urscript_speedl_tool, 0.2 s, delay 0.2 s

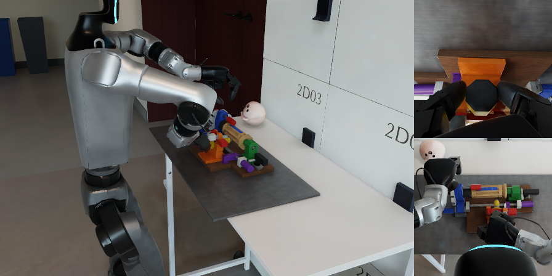R -6 454 983, 54 80 26, -44 1 90, 33, tips -16 64 128, -16 105 125, -50 44 59. L 62 371 1142, 35 93 -14, 93 -33 14, 20, tips 8 70 122, 10 97 128, 46 41 54. Camera 514, 0 40 92, 100 -1 0

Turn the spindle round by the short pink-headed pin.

speedl(in_tool([0.000, 0.000, 0.000, 0.00, 0.00, 0.00]), a=5) # right
rq_move(255) # right
set_thumb([0.000, 0.000, 0.000]) # right
set_index([0.000, 0.000, 0.000]) # right
set_middle([0.000, 0.000, 0.000]) # right
speedl(in_tool([0.087, -0.029, 0.031, -0.24, 0.02, 0.63]), a=5) # left
rq_move(255) # left
set_thumb([-0.007, 0.028, -0.011]) # left
set_index([-0.008, -0.027, -0.013]) # left
set_middle([0.000, 0.000, 0.000]) # left
